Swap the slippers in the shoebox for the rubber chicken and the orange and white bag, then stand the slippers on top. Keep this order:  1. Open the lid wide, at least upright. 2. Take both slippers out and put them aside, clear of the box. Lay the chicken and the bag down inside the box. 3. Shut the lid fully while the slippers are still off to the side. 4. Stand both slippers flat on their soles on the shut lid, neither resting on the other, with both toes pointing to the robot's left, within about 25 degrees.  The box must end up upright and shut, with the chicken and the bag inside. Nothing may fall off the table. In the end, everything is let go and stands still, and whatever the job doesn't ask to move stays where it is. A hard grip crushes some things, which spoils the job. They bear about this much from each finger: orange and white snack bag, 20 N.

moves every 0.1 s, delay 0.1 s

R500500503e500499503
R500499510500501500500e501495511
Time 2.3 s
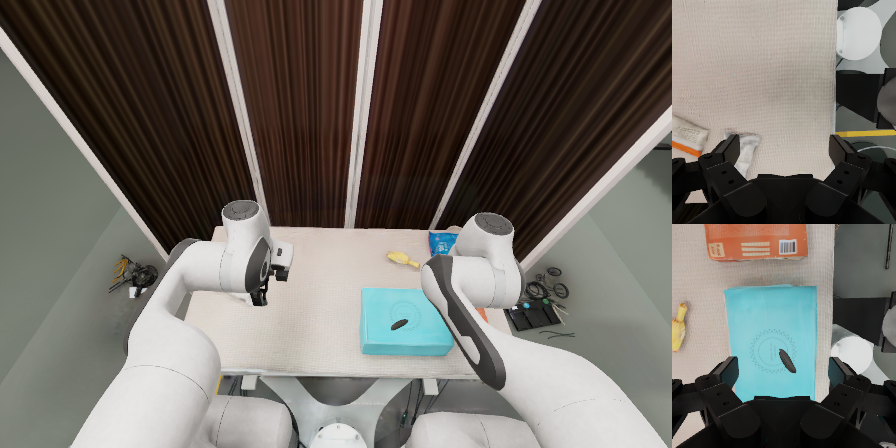C550 R580689345502600503495503400085e573607226 L457692352501600501492501400085e448608233

R499498522500503500500e502489524
R499498535499504501500e504484539
R498500545499505501500e504482551
R498503553499506501500e505484559
R497508559499507501500e505487565
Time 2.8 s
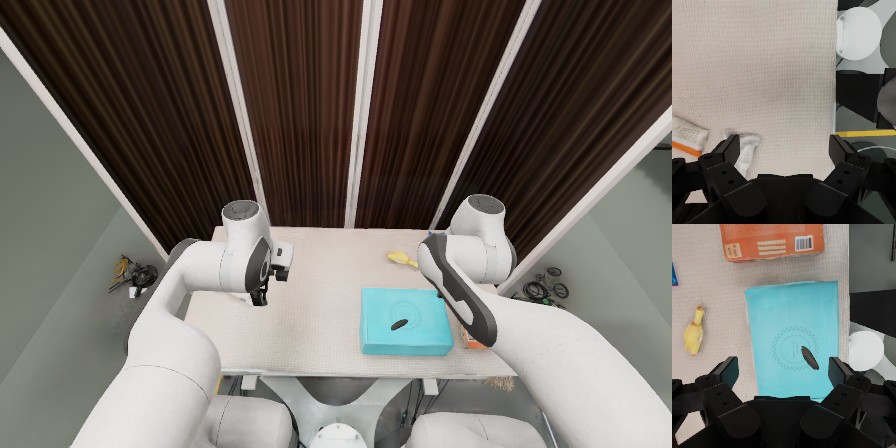C550 R580689360501600503489503401085e574602241 L457692352501600501492501400085e448608233

R496515563499507501500e504492571
R496522567499508501500e503499576
R495530568499508500500e503506577
R494536567499508500500e502513577
R495542564499508500500e501520574
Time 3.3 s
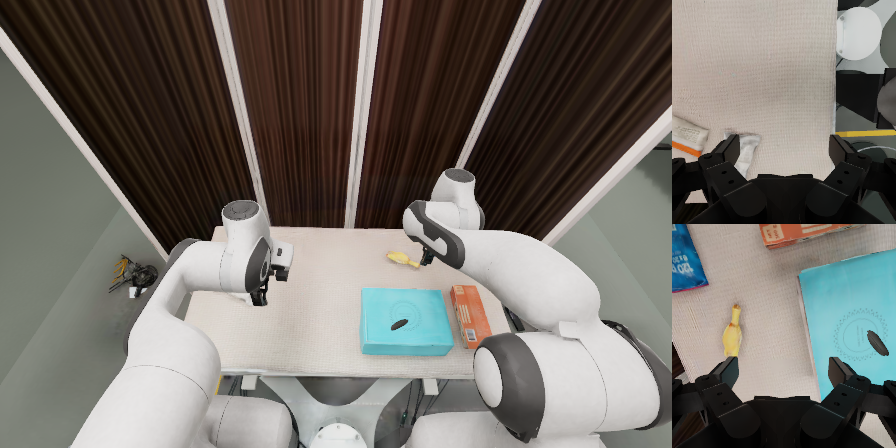C550 R577700393500600501475501403085e575601277 L457692352501600501492501400085e448608233

R496546559499508500500e500526568
R495548552499507500500e499529561
R494547545500506500500e499531553
R496543536500506500500e499529543
R497537528500505500500e499526534
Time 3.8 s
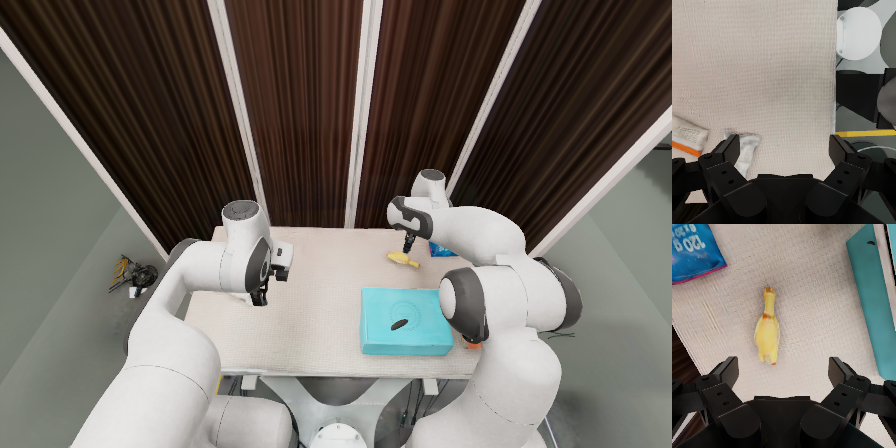C550 R575725419500600500462500407085e575614308 L457692352501600501492501400085e448608233

R496528520500503500500e499521524
R497516512e499513514
R499505504e499504505
hold
hold
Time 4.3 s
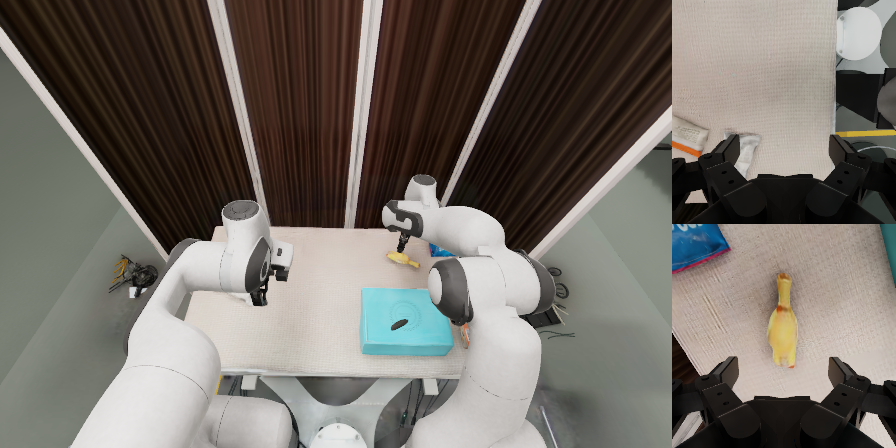C550 R574735426500600500459500409085e575622318 L457692352501600501492501400085e448608233

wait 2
R502511500499500500480
R504523500499500500480
R504532501500499500483
R503531503501498501493
R502527501
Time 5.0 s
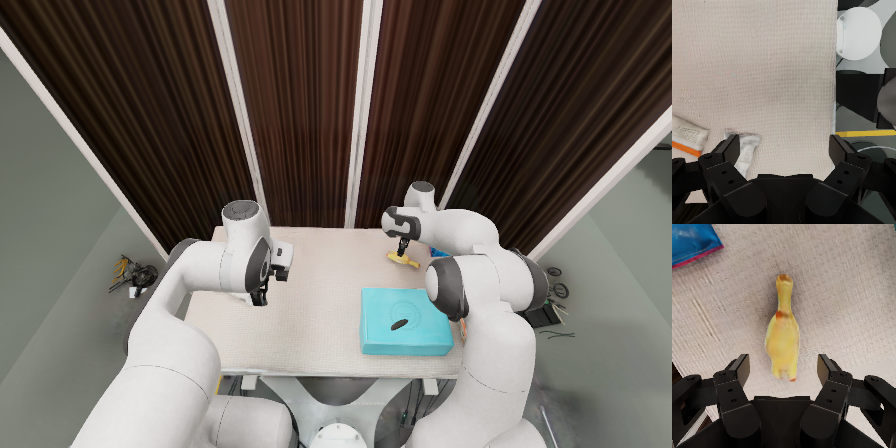C550 R575744426500600499459500409065e575625321 L457692352501600501492501400085e448608233

R502527501
R501528501
R499527502
R499521502
R500518502
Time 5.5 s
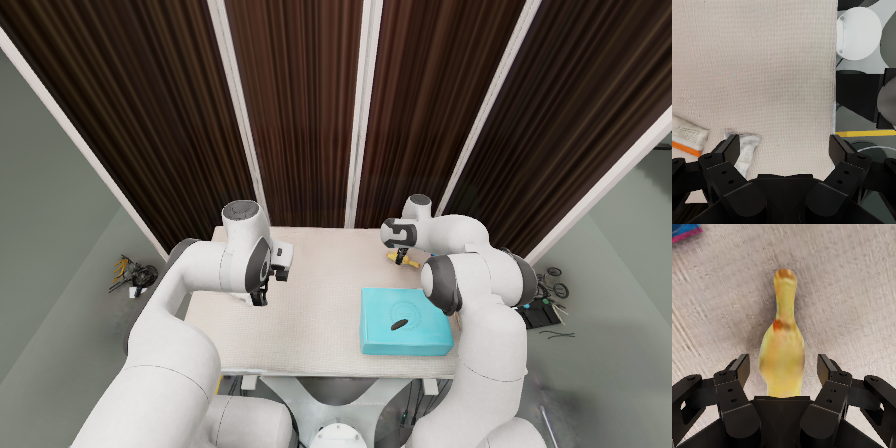C550 R576758426500600499460499408064e575631326 L457692352501600501492501400085e448608233

R500510502
R500503502
R500499502500500500460
R500499500500500500460
R500500500500500500460
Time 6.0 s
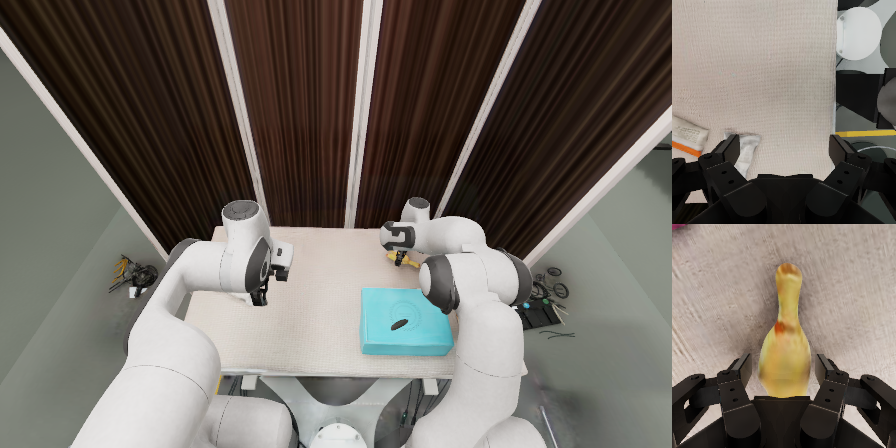C550 R576761426500600500460500408056e575633328 L457692352501600501492501400085e448608233

R500500500500500500460
R500500500500500500460
R500501500500500500463
R500501500500500500463
R500501500500500500463
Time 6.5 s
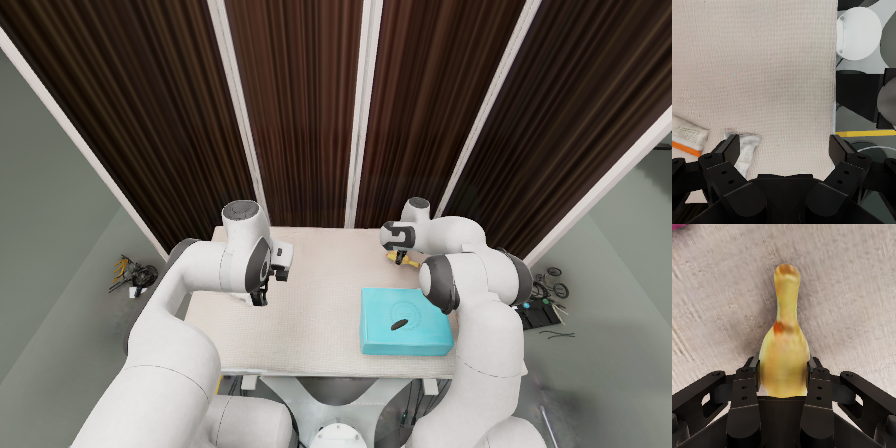C550 R576761426500600500460500408037e575633328 L457692352501600501492501400085e448608233

R500491500
R500482500
R500468499
R500463498
R500466498
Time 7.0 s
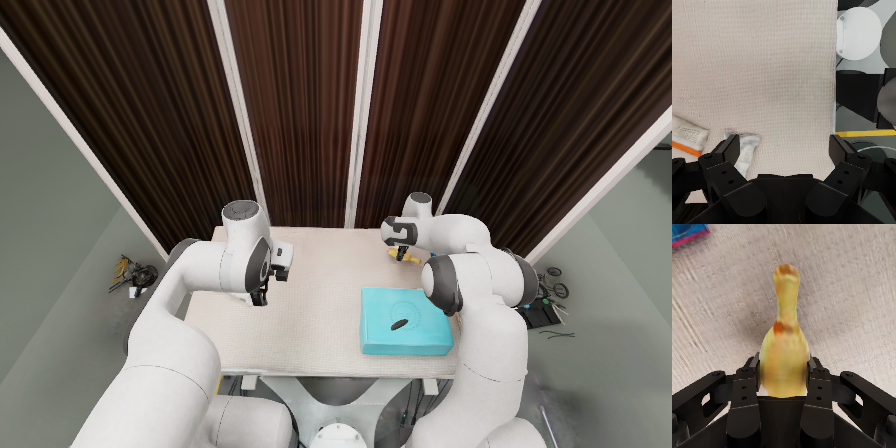C550 R576753426500600500460500408037e575630325 L457692352501600501492501400085e448608233

R500472499
R500486499
R500495499
hold
hold
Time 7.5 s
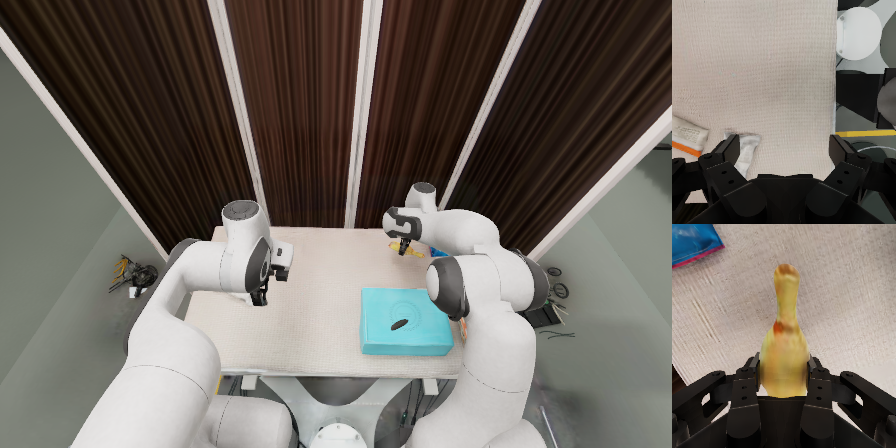C550 R576744426500600499460499408037e575625321 L457692352501600501492501400085e448608233

hold
hold
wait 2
R513500496500497500490 L506505500500496496500
R526501492500494500490 L512509500499491493500
R535502489500493500490 L516513501499489491500
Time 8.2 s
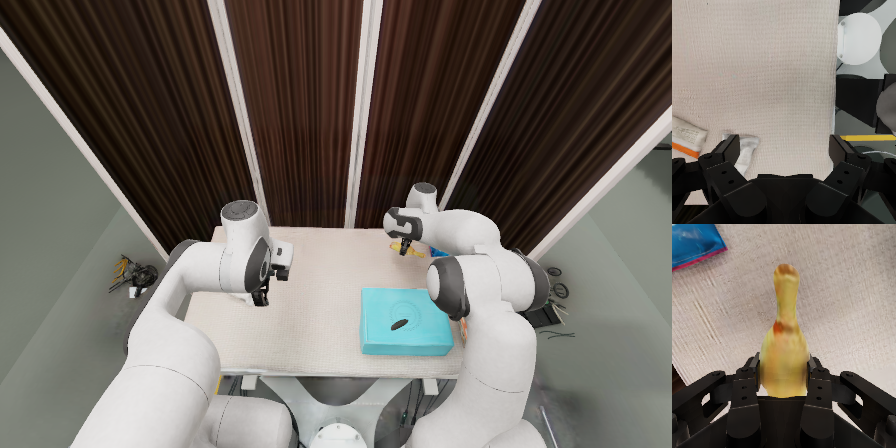C550 R579744425500600499462500407037e576625321 L459693352504600501497501400085e448608233

R533502490501493500490 L517514502498489491500
R528502491500493500490 L518514502498489490500
R529502490500493500490 L517514501498489490500
R531502490500493501490 L518513501498489491500
R530503490501493501490 L518513501497489491500
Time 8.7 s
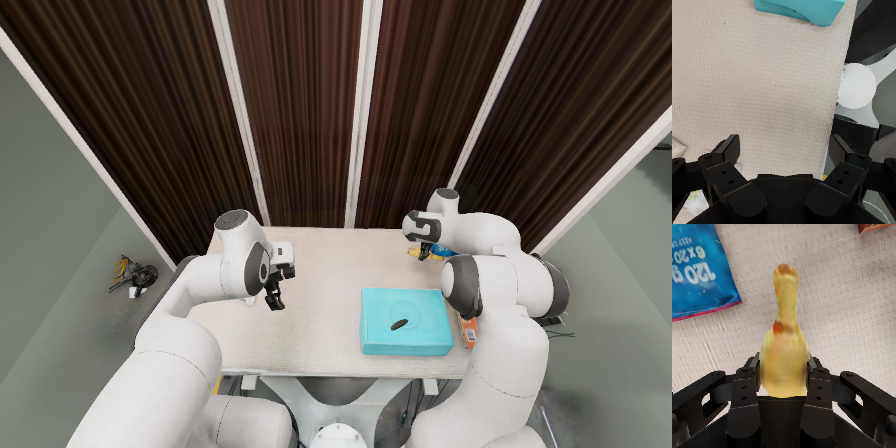C550 R596745420500600499474499403037e582623319 L467699352521598500518496402085e447606236

R529504490501493501490 L518514502497489490500
R529504490500493500490 L517514502497489490500
R529504491500493500490 L517514501496490490500
R530505491500493500490 L518513501495490491500
R531508491500493500490 L518513502495490491500
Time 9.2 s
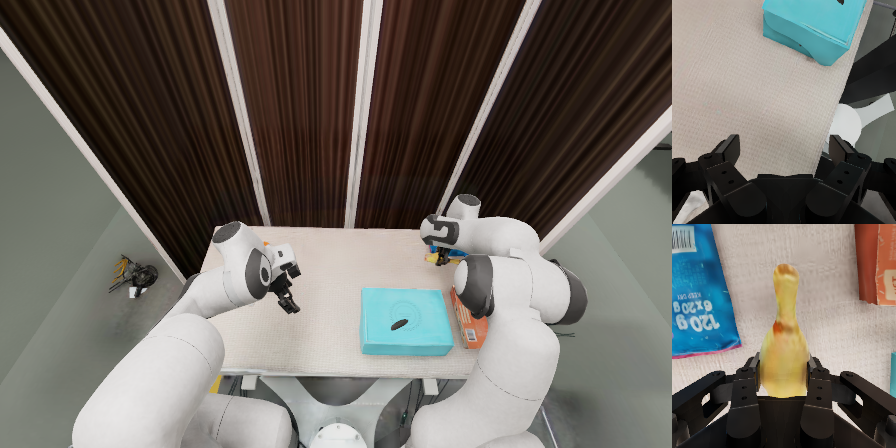C550 R612747416500600499487499401037e589623317 L476706352538593500536485408085e446604241

R531509491500493500490 L517514502495490491500
R528513493501493500490 L518513501495489490500
R525517494501492501490 L517514501494490490500
R516522496500495501490 L518513501494490491500
R508522498500497500490 L517513502494490491500
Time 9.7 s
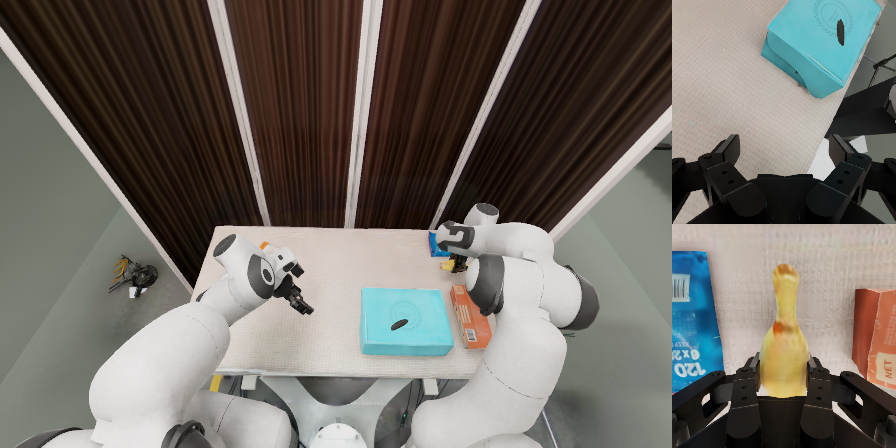C550 R626752411500600500499500400037e594624317 L483712352552585499547470417085e444602248

R501519502 L517513502494491491500
R500518502 L517513501493491490500
R501511500 L517513502492491490500
R502504501 L518513502492492491500
R501499501500500500523 L518513502492493491500
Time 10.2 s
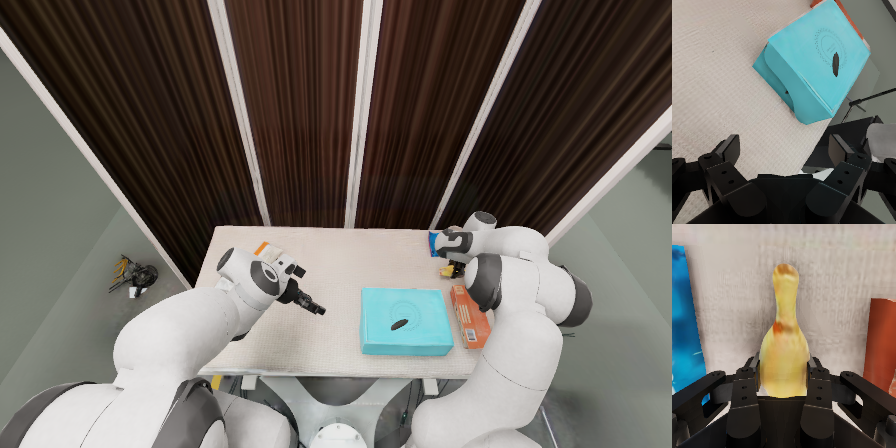C550 R628761411500600499501499400037e597629321 L492718352566575499554451432085e444600258

R501500501500500500523 L518512502492492490500
R500501500500500500523 L517512502492492490500
R500501500500500500516 L517512501491493491500
R500501500500500500507 L518512502491493491500
L518512503491493491500
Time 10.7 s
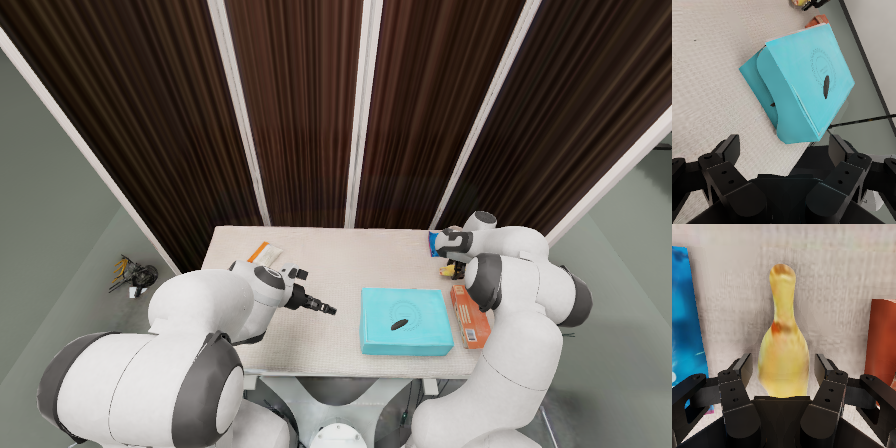C550 R628761411500600500501500400060e597629321 L502725353579562498553431451085e447599274

R500485500 L518512502491494491500
R500470500 L518512501491495491500
R500472499 L511507502494497494500
R499474497 L510507501495497495500
R499476498 L512506502493496493500
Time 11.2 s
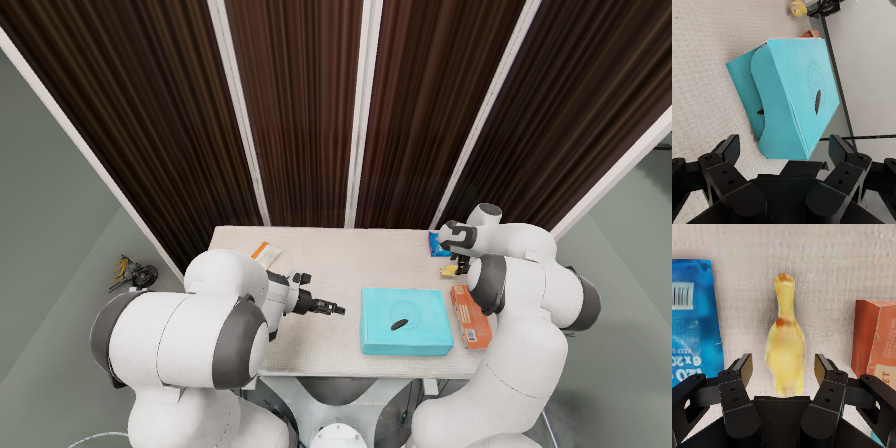C550 R628751411500600500501500400060e595624317 L509730353587550498546418467085e452601288

R499473498 L512508500493497494500
R499467498 L510509501494498495500
R499474498 L509503502495497496500
R499475499 L509504500495497496500
R499476499 L507506500496498497500
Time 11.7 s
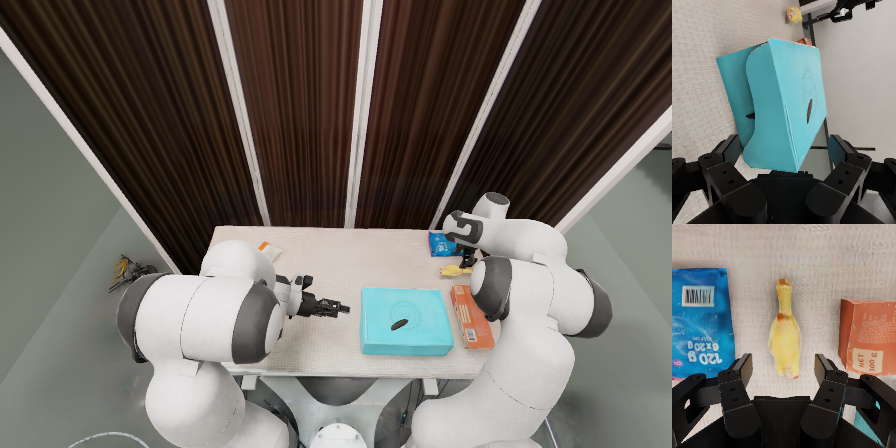C550 R628738411500600500501500400060e594619312 L514733353591541498539410480085e455603296

R499487499 L505502501498500498500
R499491499 L504502501498500498500
R499491499 L504502501498499498500
R499488499 L504504500498499498500
R499489499 L503503501499499499500
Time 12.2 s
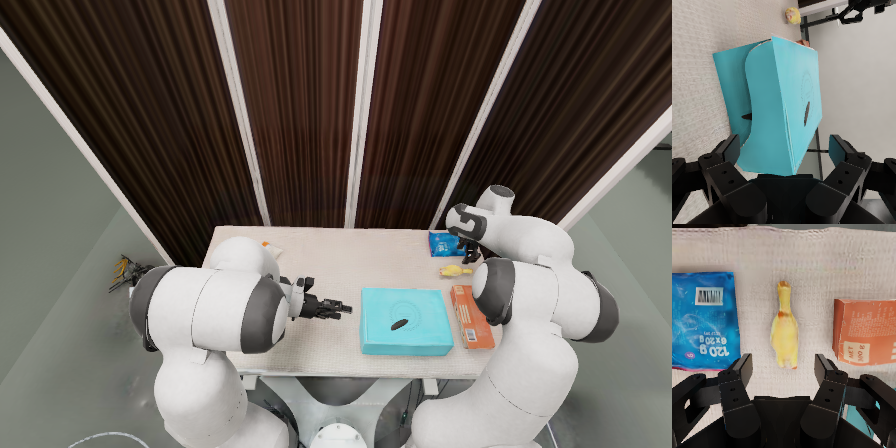C550 R628731411500600500501500400060e592617310 L517734353593537498536408484085e457605299

R499492499 L503501501498500498500
R499493499 L503502501
R499491499 L503503500498500499500
R499492499 L503502500499499499500
R499495500 L502500500
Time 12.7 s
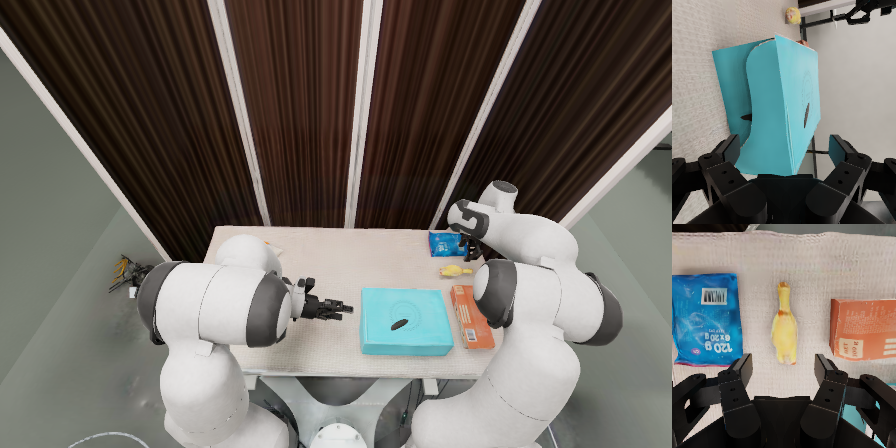C550 R628727411500600500501500400060e592616308 L518735353594535497534407487085e458606302

R499498499
hold
hold
L512509500
L525515500
L534520500
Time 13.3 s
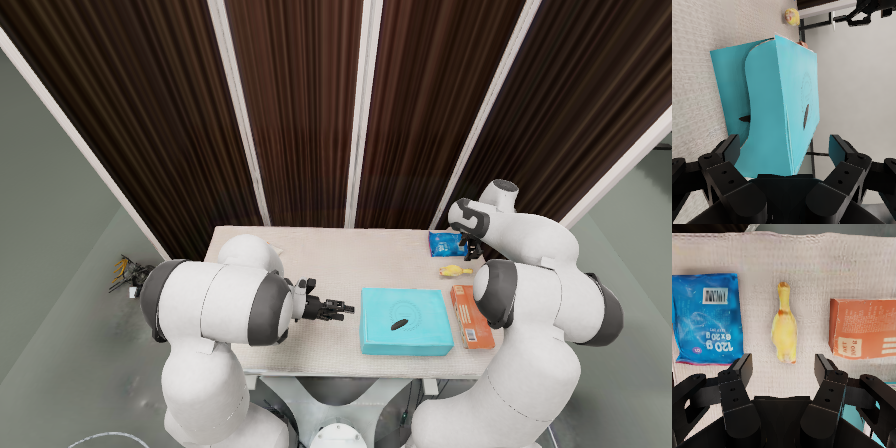C550 R628726411500600500501500400060e592615308 L521736353594534498533407488085e459606303

L532519501
L522513502
L516509501
L514505501
L514505501
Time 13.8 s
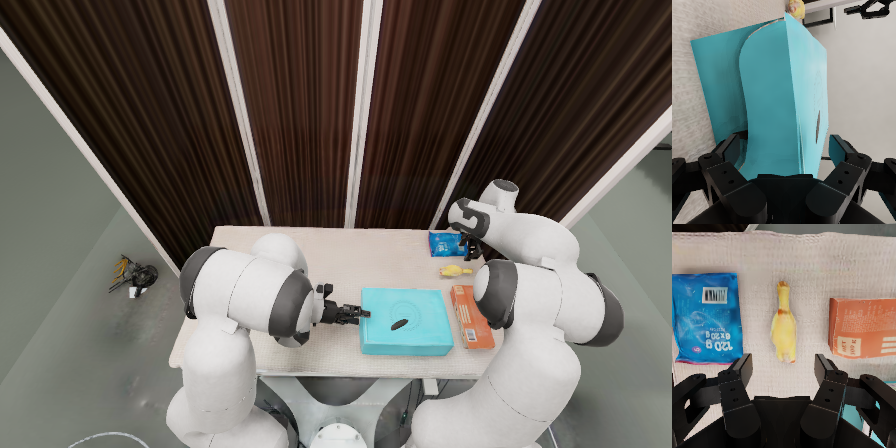C550 R628726411500600500501500400060e592615308 L533743353594534498533407488085e466611310

L509496500495499501500
L504486500491497501500
L500477501487495500500
L499477500484494500500
L499481501482495498500
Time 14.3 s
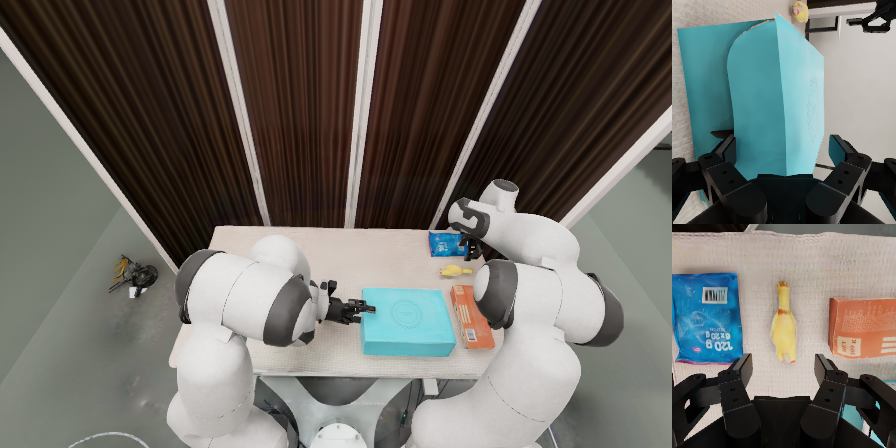C550 R628726411500600500501500400060e592615307 L537738354594533498533406504085e466609306

L498481503482495497500
L498480505482495497500
L498480506482495498500
L499480507482495497500
L499482508482495497500
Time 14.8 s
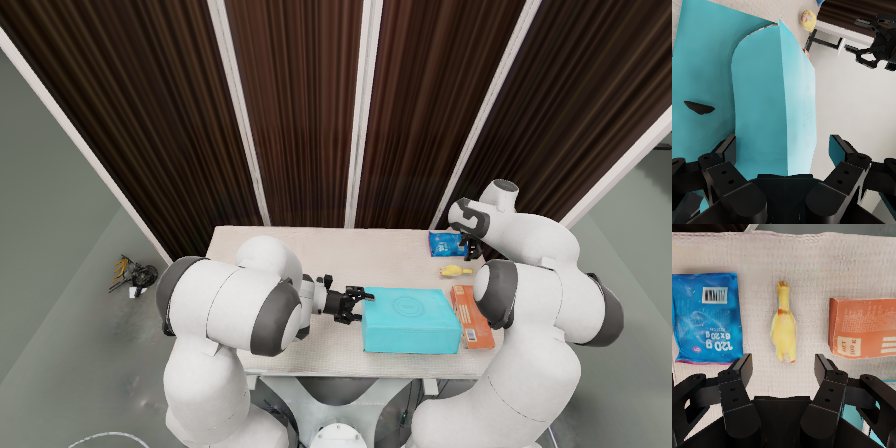C550 R628726411500600500501500400060e592615307 L536728356596528498527412538085e462606302

L498484510482496497500
L498483511482496497500
L499484513482496497500
L500486513482496499500
L502488514481496499500
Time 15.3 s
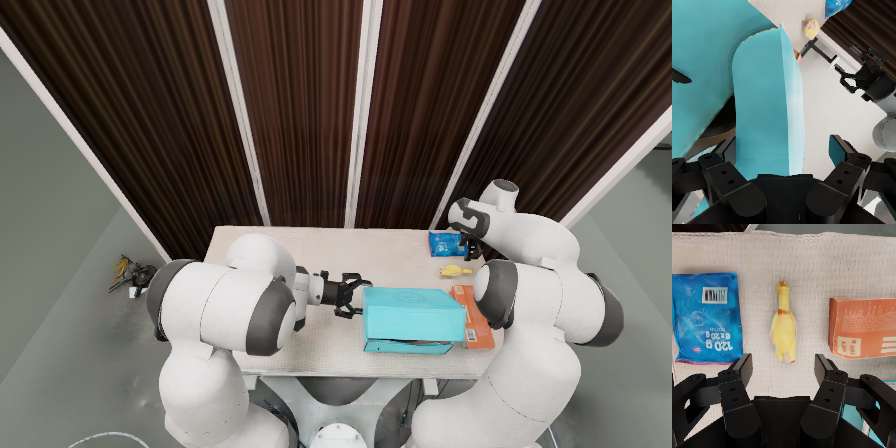C550 R628726411500600500501500400060e592615307 L535721361597522498518426565085e460605301

L502488515481496499500
L502490516482496499500
L502492517482496500500
L502493517482496500500
L502494517482496499500
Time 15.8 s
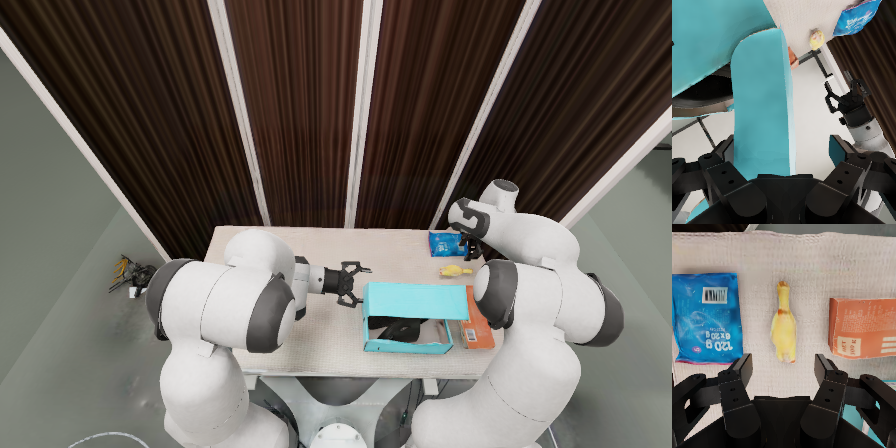C550 R628726411500600500501500400060e592615307 L536716370598520499510456589085e460606302

L501496516481496499500
L502497515481496499500
L503498510482497499500
L505498506482497499500
L505499504481496499500
